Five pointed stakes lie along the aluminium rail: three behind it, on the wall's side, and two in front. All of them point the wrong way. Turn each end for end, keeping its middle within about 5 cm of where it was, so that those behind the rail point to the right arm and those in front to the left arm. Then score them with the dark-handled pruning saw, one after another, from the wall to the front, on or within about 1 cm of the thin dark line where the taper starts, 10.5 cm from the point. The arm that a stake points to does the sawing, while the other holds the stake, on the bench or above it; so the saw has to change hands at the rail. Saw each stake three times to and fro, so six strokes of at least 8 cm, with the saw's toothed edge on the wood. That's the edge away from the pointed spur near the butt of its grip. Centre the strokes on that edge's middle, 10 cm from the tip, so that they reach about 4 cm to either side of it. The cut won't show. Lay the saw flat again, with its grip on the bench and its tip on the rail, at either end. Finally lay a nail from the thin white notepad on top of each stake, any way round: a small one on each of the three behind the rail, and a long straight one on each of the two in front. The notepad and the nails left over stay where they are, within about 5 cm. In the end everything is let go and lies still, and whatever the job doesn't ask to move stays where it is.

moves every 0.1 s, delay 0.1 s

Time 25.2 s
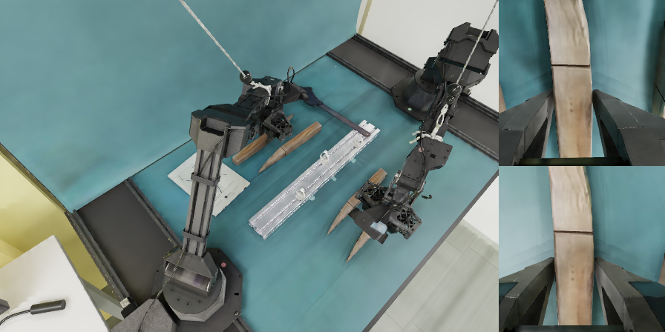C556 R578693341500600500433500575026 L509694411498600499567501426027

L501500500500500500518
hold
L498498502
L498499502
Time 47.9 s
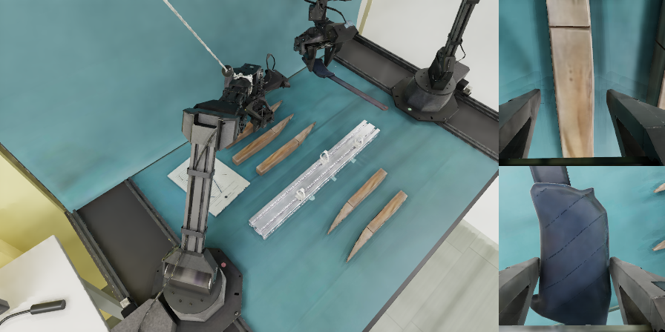C556 R549661455504597477408494461047 L497693423499600500566501425046

R502487481503508521490 L498506496
R502488482502507522490 L499504497
R503489482501507522490 L499502499
R502490482500507521490
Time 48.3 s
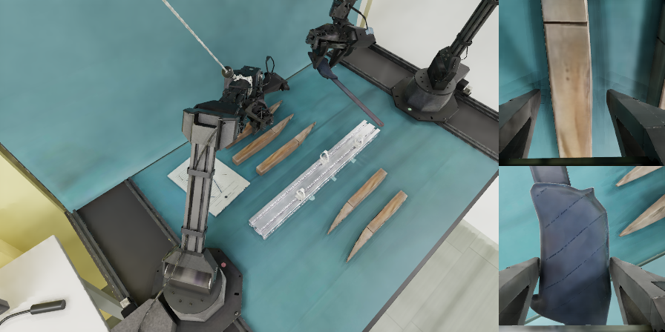C556 R551656449476596482409472469047 L496694422498600499566500425046

R502489482499507521490
R502489482498506521490
R502489482497506522490
R501489482496505522490
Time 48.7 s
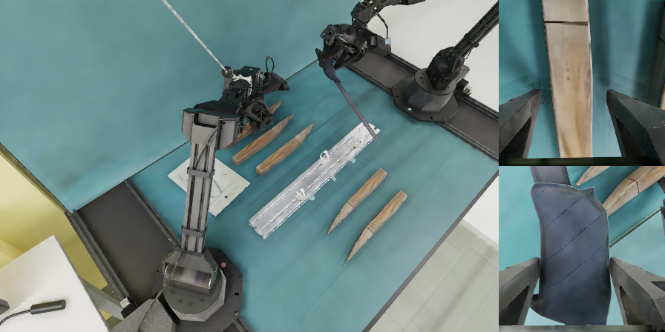C556 R552651444451586484418448475047 L496694422498600499566500425046

R501490482495505522490
R502491480493504521490
R503493478492503521490
R504495475490502520490
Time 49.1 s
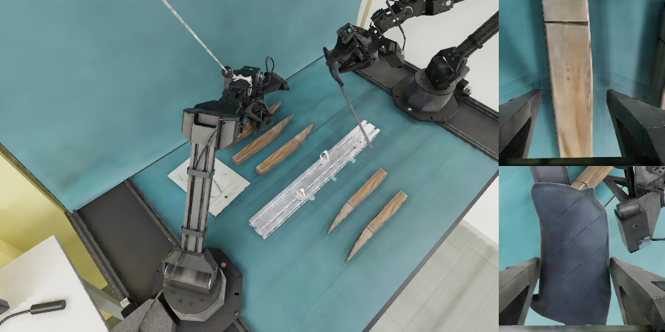C556 R554647437429568482434427483047 L496694422498600499566500425046

R504498473489501520490
R505499472487500519490
R506499472486500518490
R507498471485498517490
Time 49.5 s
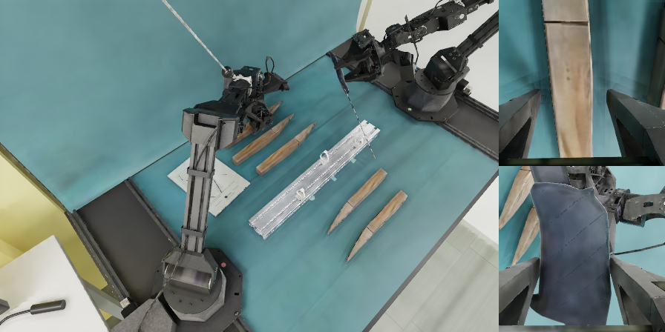C556 R556645428415546475454411494047 L496694422498600499566500425046

R507498470486496517490
R507497469486495516490
R507500471486495513490
R505501478489496509490
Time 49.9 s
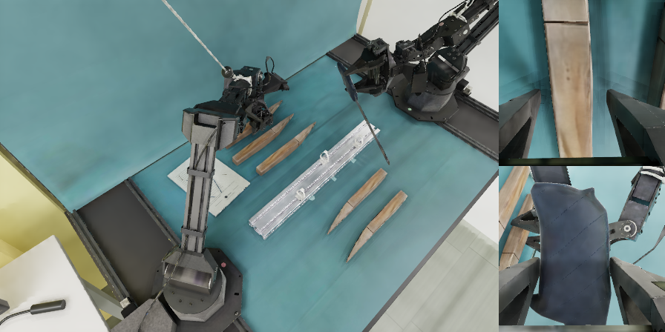C556 R560643418409522465473404509047 L496694422498600499566500425046

R503502482491497506490
R503503484492497505490
R503503485493497504490
R502503487494498503490
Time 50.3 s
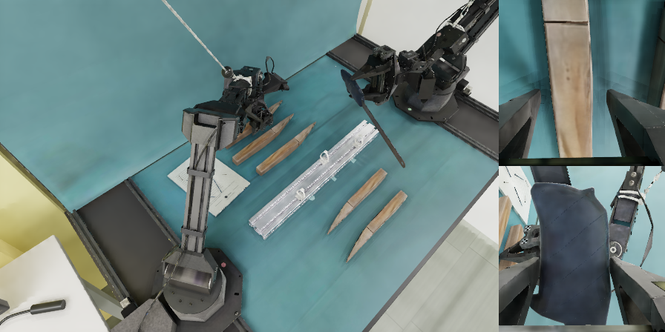C556 R562642412409509460482403519047 L496694422498600499566500425046

R501504488495498502490
R501504491496498501490
R501504491496498501490
R501505491495498502490
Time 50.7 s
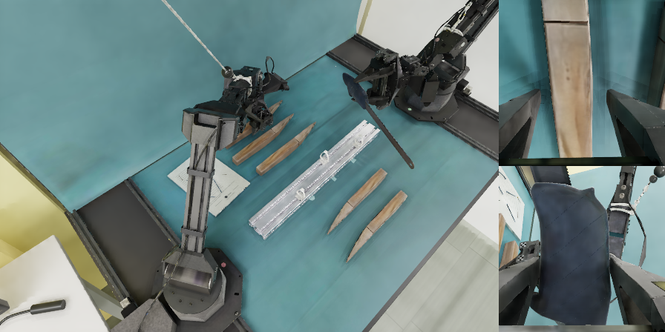C556 R563641409409503458485404524047 L496694422498600499566500425046

R501504490495498502490
R501505493497498501490
R500505495
R499505497
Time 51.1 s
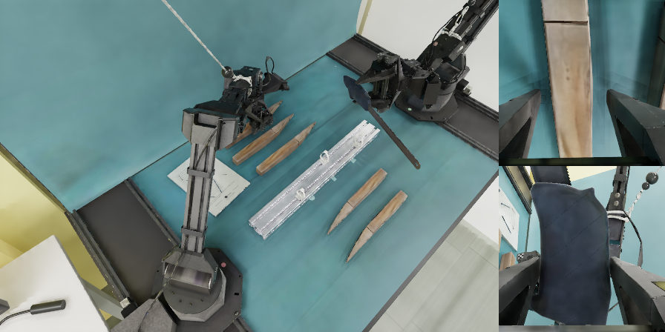C556 R563641407410499456488405527047 L496694422498600499566500425046

R499505498
R499506498
R499506498
R499504498
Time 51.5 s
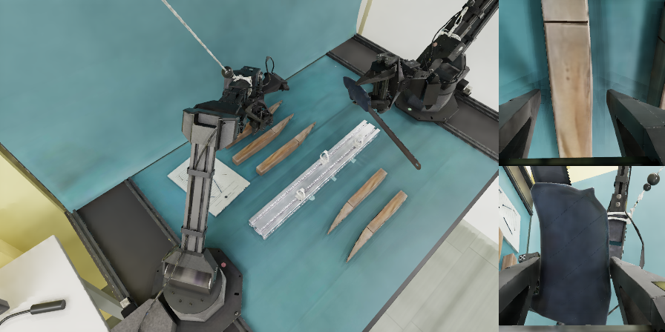C556 R563641407410499456487405527047 L496694422498600499566500425046

R500502499
hold
hold
hold
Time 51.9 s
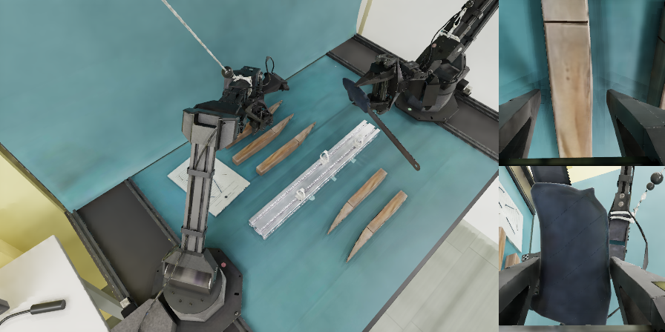C556 R563642407410499456487405528047 L496694422498600499566500425046

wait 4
R500500500487500493490
R500500500474500487490
R500500500461500481490
R500499500454500478490
R500499500451500476490
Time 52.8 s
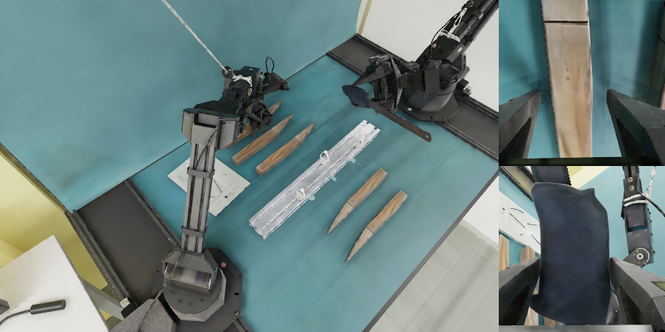C556 R563642407410500455470426560047 L496694422498600499566500425046

R499499501451501476490
R499499501451501476490
R499498501451501476490
R499498501451500477490
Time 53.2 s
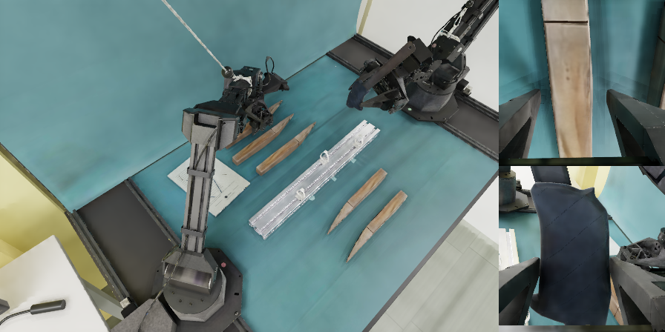C556 R563642407410500456456490589047 L496694422498600499566500425046

R499498501451500477490
R499498501451500477490
R499499502451501476490
R499500502452501476490
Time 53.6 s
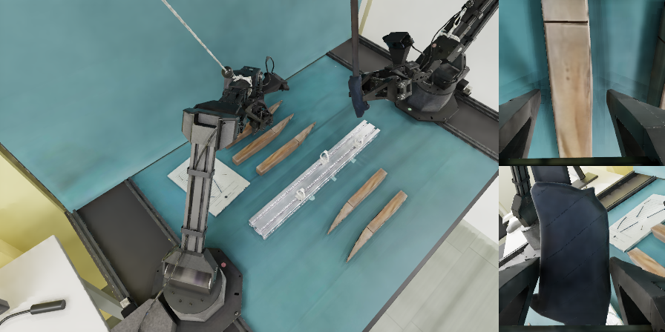C556 R563642407411500455464560572047 L496694422498600499566500425046

R499500502452501477490
R499500502458501480490
R499501502464500482490
R499501494478501489490
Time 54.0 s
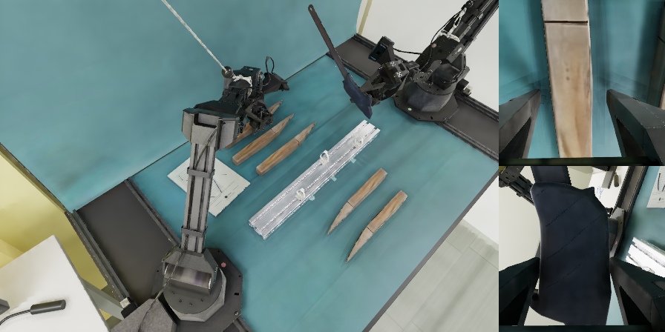C556 R563642407410500456489597521047 L496694422498600499566500425046

R499502487491502495490
R500500471494502497490
R499497461493503497490
R499496462493503498490
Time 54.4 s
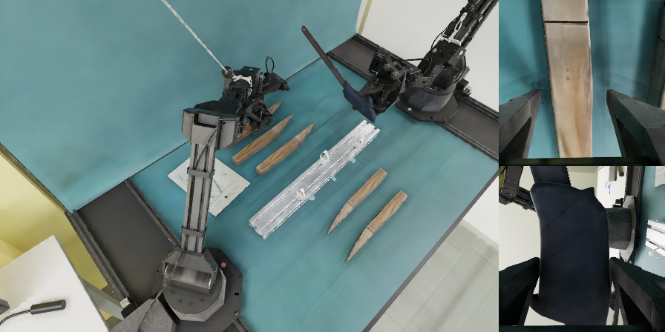C556 R563644402409502459500600503047 L496694422498600499566500425046

R499496463493504498490
R497496461492505497490
R498495459492504497490
R499496462493503497490
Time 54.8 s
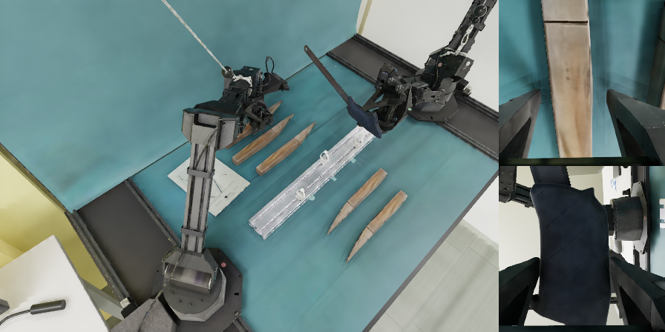C556 R563644388407502463506599492047 L496694422498600499566500425046

R499496469494503498490
R498496474496503499490
R499495478497502500490
R499494482498501500490
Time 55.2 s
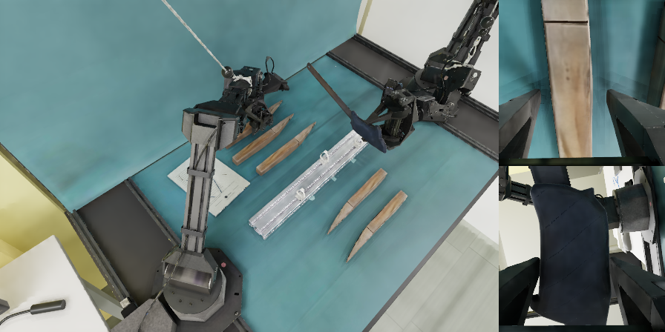C556 R564644378406504466510598483047 L496694422498600499566500425046

R499494485498501501490
R499494486
R499494487499500501490
R499494488
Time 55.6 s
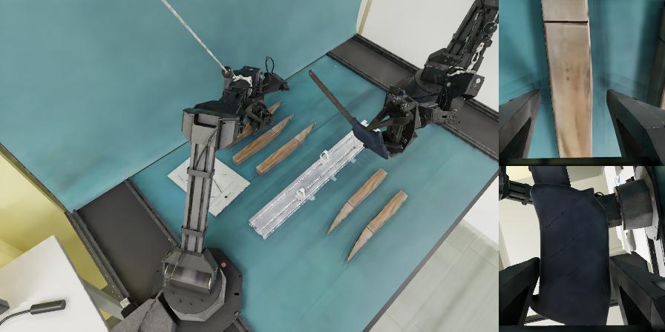C556 R564644374405504468511597480047 L496694422498600499566500425046

R499494488499500500490
R500494489
R500493491
R499494494
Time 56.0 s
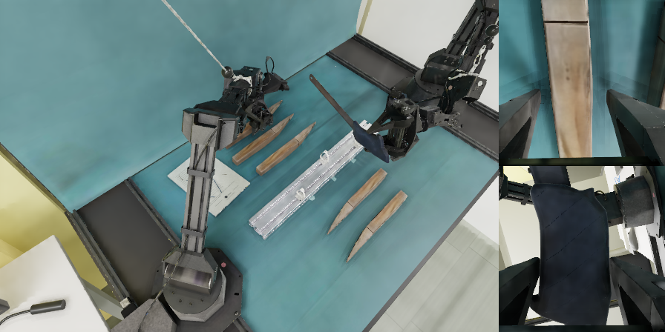C556 R563644372405505469512597477047 L496694422498600499566500425046

R499494495
R500495496
R500494496
R500494496
R500494496
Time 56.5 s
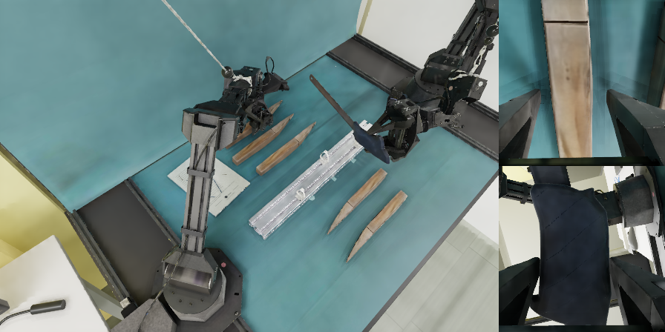C556 R563644371405505469512597478047 L496694422498600499566500425046

R500495497
R500496498
R500497499
R500498500
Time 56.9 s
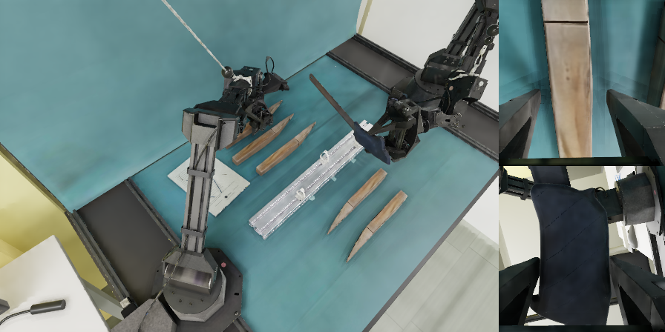C556 R563643370405504468512597479047 L496694422498600499566500425046

hold
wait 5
L501499500500500500460
L500499500500500500460
L500500500500500500467
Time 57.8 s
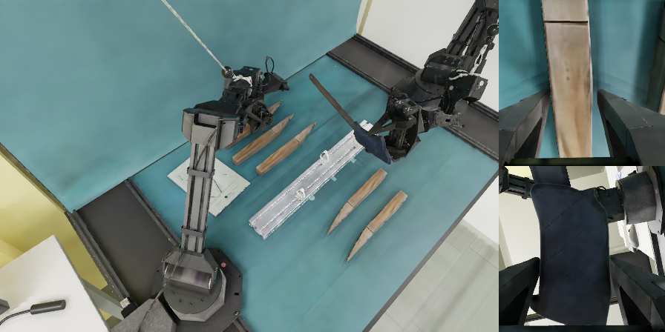C556 R563643370405504468511597479047 L496694422498600499566500425030

L500500500500500500473
L501500500500500500473
L500499500500500500473
L500492500
L500486500
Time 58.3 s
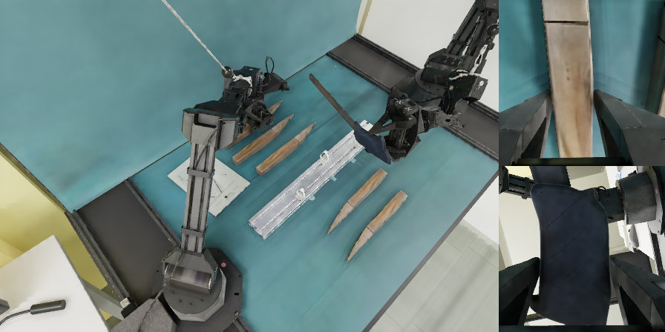C556 R563643370405504468511597479047 L496694422498600498566500425027

L501471501
L503457502502501499490
L504454504503501499490
L511454499504506498490
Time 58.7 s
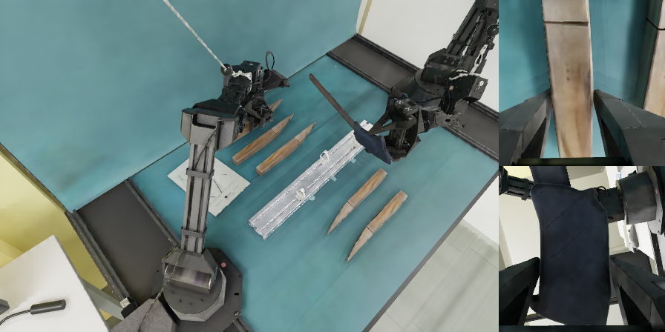C556 R563643370405504468511597479047 L496689420497600495566498425027

L516454494504510498490
L518459493504511498490
L523462490503513498490
L526463487503516498490
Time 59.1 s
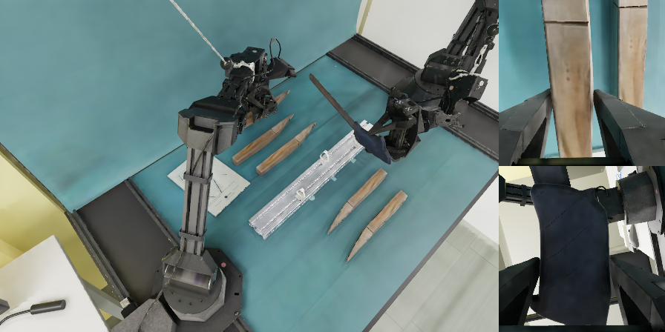C556 R563643370405504468511597479047 L499677418498600497560498420027

L524466488503515498490
R498499500 L526465486503515498490
R496499499 L526465484503516498490
R496498498 L522468487503513498490
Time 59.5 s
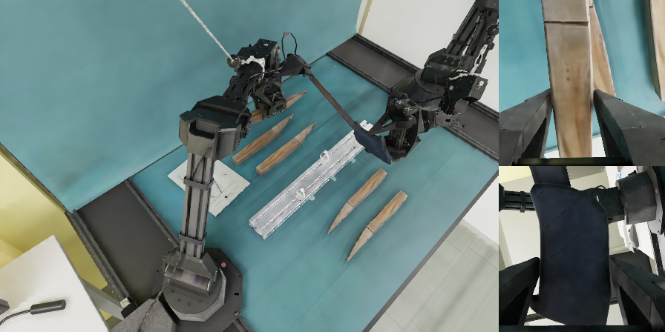C556 R563643370406504468511597479047 L507669413499600497545498411027

R483493494 L517474490503510499490
R471490491499501500490 L513478493502508499490
R474493493 L509481497503506499490
R474500493 L507485500503504498490
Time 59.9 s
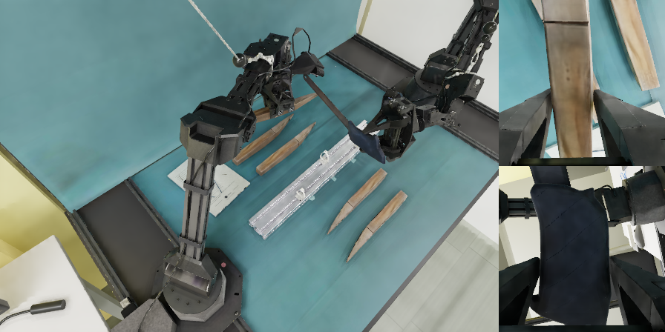C556 R558640369405503468511597477047 L512663409500600497535497406027

R476503491 L505488501503503498490
R477504490 L503490501503502499490
R479504493 L504489502503502499490
R486508494 L503490502503502499490
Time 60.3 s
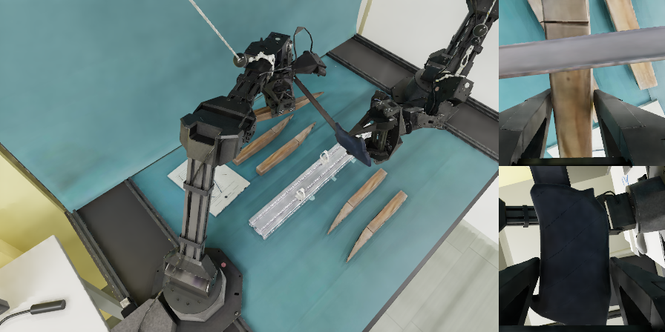C556 R550640366405503468511597478047 L512662409500600498533498406027

R491509495 L503492501
R494511496 L503494500
R495509498 L501497501
R495508498
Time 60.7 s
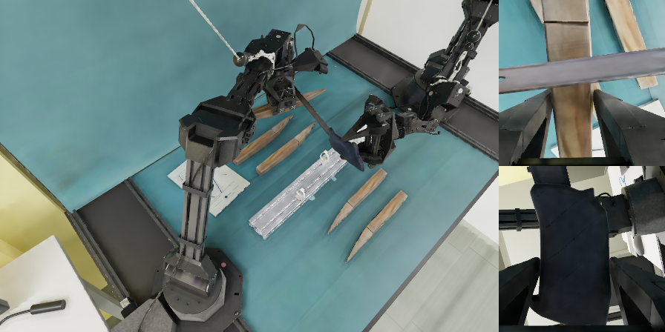C556 R547643365405504468512597478047 L513660409501600500532499405027

R495508499
R497509499
R497506500
R498504499
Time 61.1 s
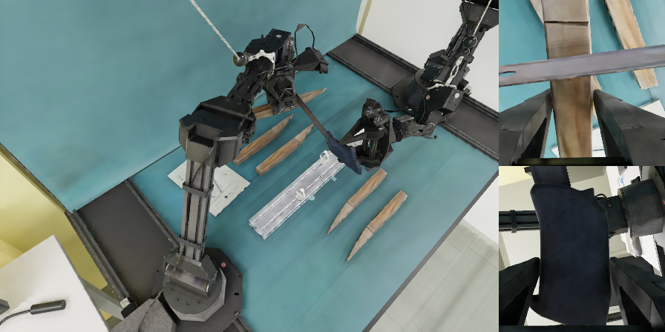C556 R547645364405504468512597478047 L513660410501600500532500405027

R498502500
R498502500
R498502500
R498502500
R498501500
hold
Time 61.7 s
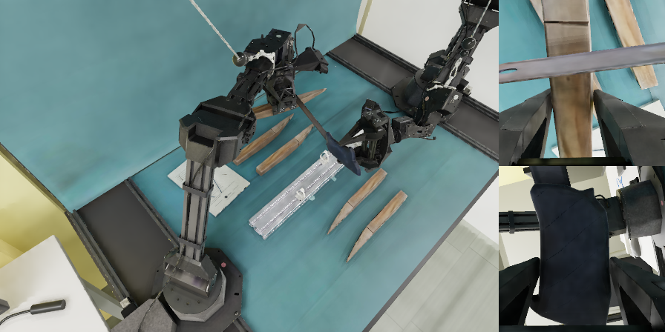C556 R547646365405504468511597478047 L513660410501600500532500405027

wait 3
R503505504 L500501500500499499490
R507510508499501500490 L500500500500500497490
R506514507 L500500500501500496490
R505517504 L499502499501500495490
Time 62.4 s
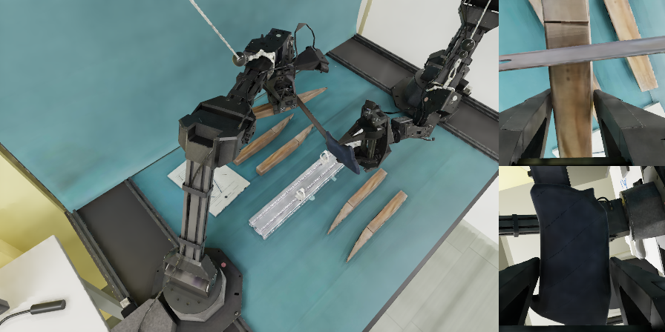C556 R546647366405502469510596475047 L514659410503600501531500405027

R504515502 L497503499501499495490
R504514502 L495503500500498496490
R499511508501501498490 L495501500500498497490
R493511515501503498490 L495501500
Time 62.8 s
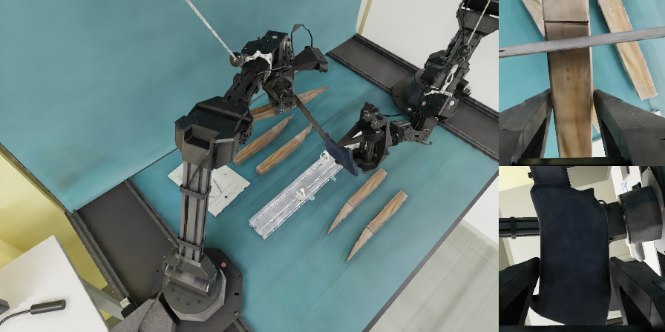C556 R546649366405501470509597476047 L515660410508600502531500405027

R485509525500506498490 L495500500
R477509535500509497490 L497501499
R475509540500511497490 L498501498500500498490
R477509540501511498490 L498502498
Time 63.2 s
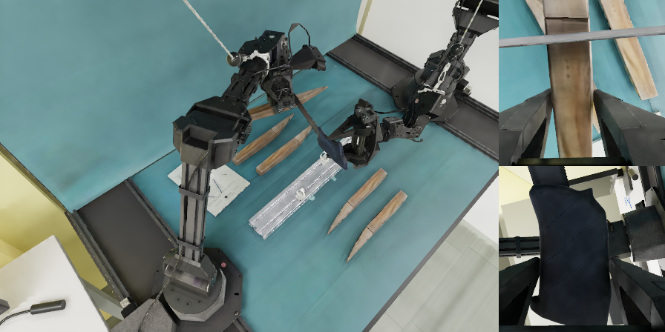C556 R541650373403501476507597475047 L514659410509600503532500405027

R479508540501510498490 L497501500
R481507538501509498490 L498502500
R484506533501508498490 L499502500500500499490
R488506527501507498490
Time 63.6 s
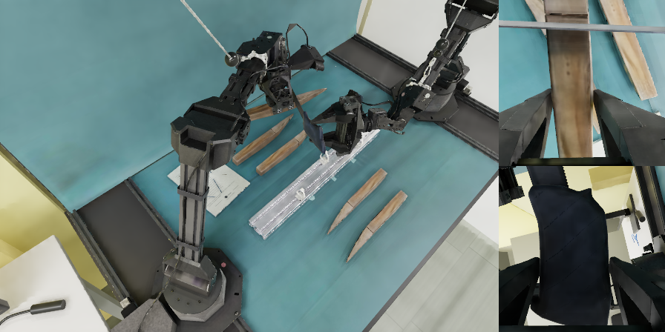C556 R532650386401502488505596474047 L514659410510599503532500405027

R499506509501502498490
R508505492501497498490
R518505477501493499490 L500500500500500499490
R525504466501490499490 L500499500501500498490
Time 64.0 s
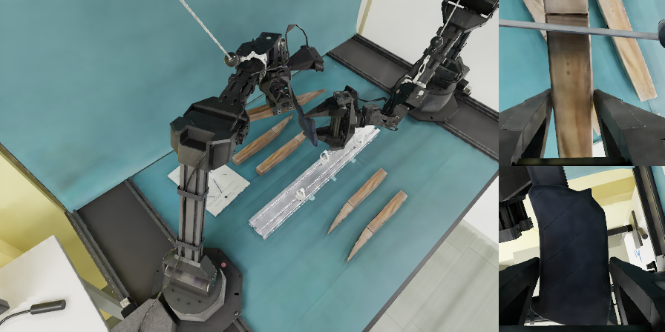C556 R530651389400502491505596474047 L514660409511599503532499405027

R528505462501489499490
R530505463502489499490
R530505465502490499490 L500500500500500498490
R530505467502490499490
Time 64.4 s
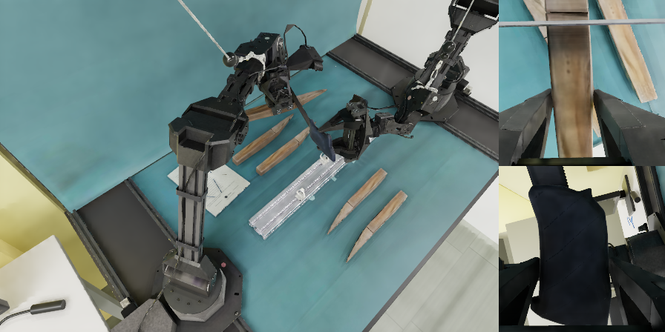C556 R538650377402502479507596474047 L514659409513599504532499405027

R526505473502492499490
R522505479502493499490 L500500501501499499490
R509505495502498499490 L500500500
R497505508501501499490 L500501500500500499490
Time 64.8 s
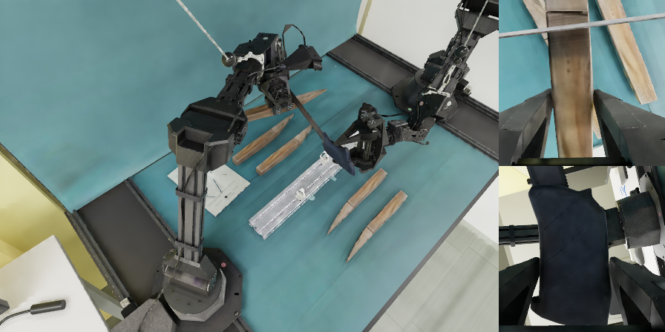C556 R546650367404502470510596475047 L514659410514599504532500405027

R486505522501506499490 L500501500500500498490
R479505533501509499490
R476505536501510498490
R477506537502510498490
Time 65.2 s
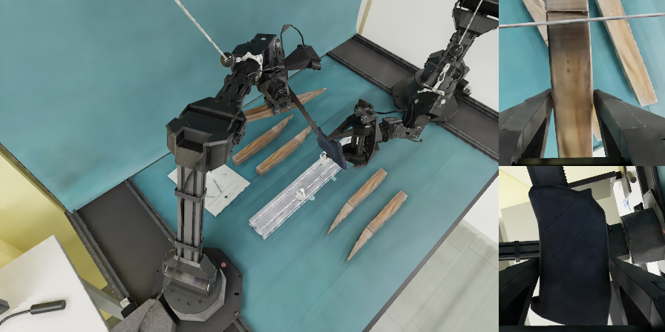C556 R541650374403502476508596475047 L514659410515599504532499405027

R479505537502509499490 L501500500501500499490
R480505537501509499490
R485505532501507499490 L500500500500500498490
R489505526501506499490
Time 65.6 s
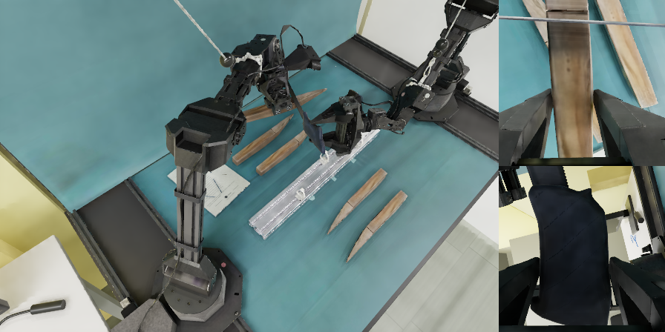C556 R532651386401502488505596474047 L514659410516599505532499405027

R499505508502502499490
R508505492501498499490
R518504477501493499490 L500500500501500499490
R525504466502490499490
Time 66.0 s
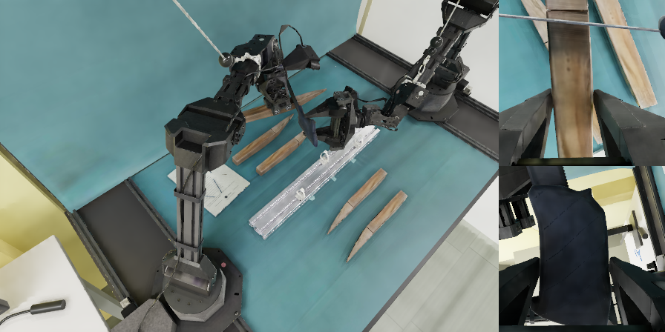C556 R530651389400502491504596473047 L514660410517598505532499405027

R527504463502489499490 L500499500501500498490
R529504464501490499490
R530504465501490499490
R530504466501490499490 L500500501501500498490
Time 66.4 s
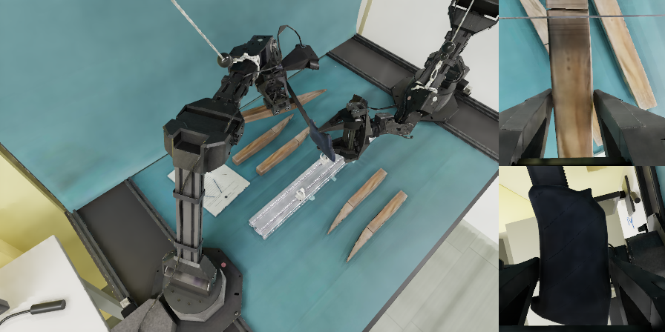C556 R538651377402502479507596474047 L514659409519598505532499405027

R526504472502491499490
R522504478501493499490
R509504494501498499490
R498504507501501499490
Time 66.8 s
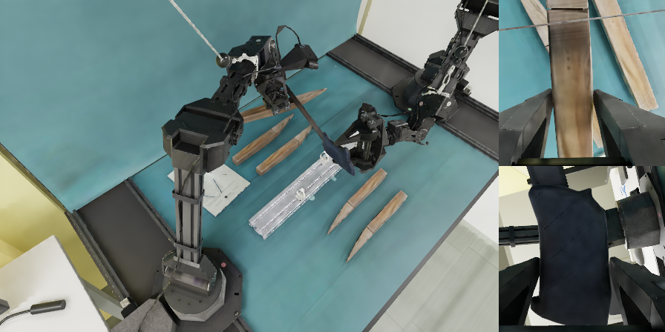C556 R546651367405502470510596475047 L514659410520598506532499405027

R486504522501506499490 L501500500500500499490
R478504533501509499490
R476504536501510498490 L500500500501500498490
R477504538501510498490
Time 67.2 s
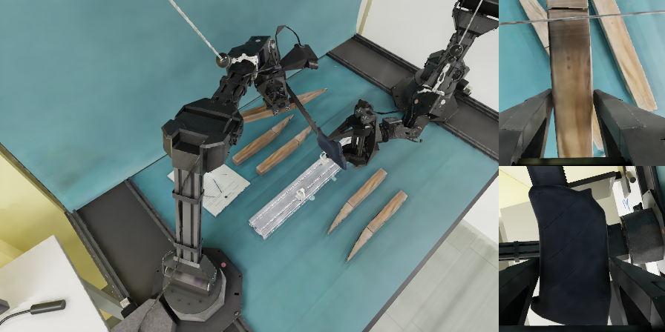C556 R541651374403502476508596475047 L514659410521598506532499405027

R479504537501509499490
R480503537501509499490
R484503532501508499490 L500499500500500499490
R488503527501506499490
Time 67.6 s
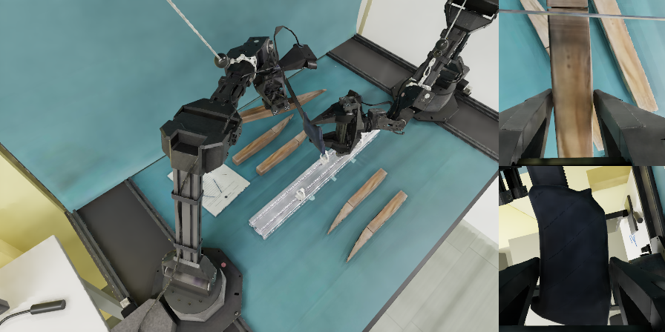C556 R532651386401502488505596474047 L514659410522597507532499405027

R499503508501501499490 L501500500500500499490
R508503493501498499490 L500500500501500499490
R518504476501493499490 L499500500501500498490
R525503465501490499490
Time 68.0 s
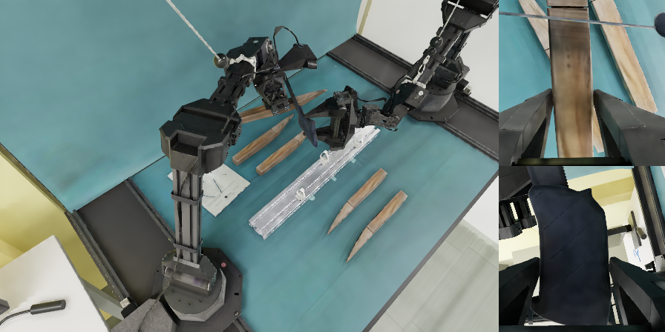C556 R530651389400502490505596474047 L514659409523597507532499405027

R527503463501490499490
R529503464501490499490 L500500500500500499490
R529503465501490499490
R529503467501490499490 L500500500501500498490
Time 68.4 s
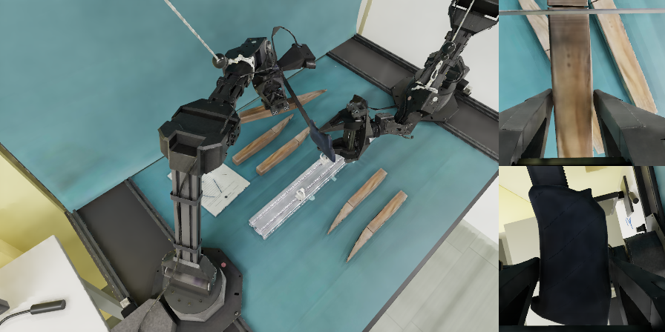C556 R539651377402502479508596475047 L514659410525597507532499405027

R521503479501493499490
R517503484501495499490
R516503486501495499490
R513503489501496499490
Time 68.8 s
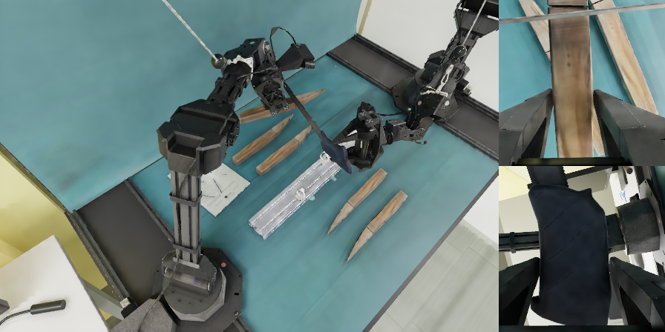C556 R545651369404502472510597476047 L514659410526596508532499405027

R510503492501497499490
R506503497
R504496499
R504491499
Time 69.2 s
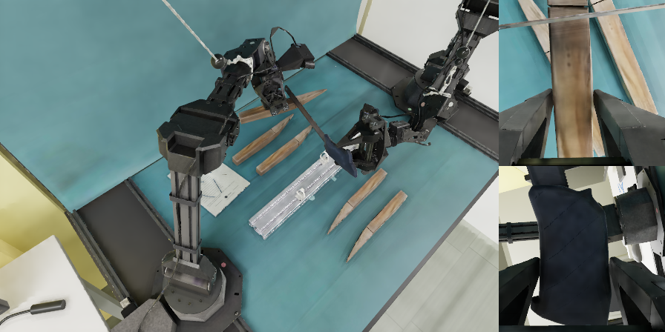C556 R547651367405503470510597476047 L514659410526596508532499405027

R504487499
R504484500
R504485499
R504485499
